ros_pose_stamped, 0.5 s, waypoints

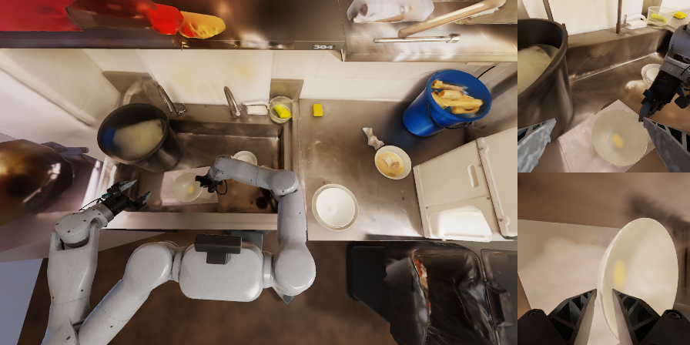R 326 220 88, -20 60 -78, -4 79 61, 14. L 254 393 332, 74 -33 -58, -41 -91 0, 83. Camera 89 -96 1140, 30 2 -95, 6 -100 0
right_pose: {position: {x: 0.3259, y: 0.2201, z: 0.0879}, orientation: {x: 0.051, y: -0.942, z: -0.321, w: 0.089}}
right_gripper: {position: 0.0138}
left_pose: {position: {x: 0.2539, y: 0.3930, z: 0.3316}, orientation: {x: 0.870, y: -0.189, z: 0.446, w: 0.096}}
left_gripper: {position: 0.0826}

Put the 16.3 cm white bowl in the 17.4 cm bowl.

right_pose: {position: {x: 0.3245, y: 0.2262, z: 0.0796}, orientation: {x: 0.051, y: -0.942, z: -0.321, w: 0.090}}
right_gripper: {position: 0.0000}
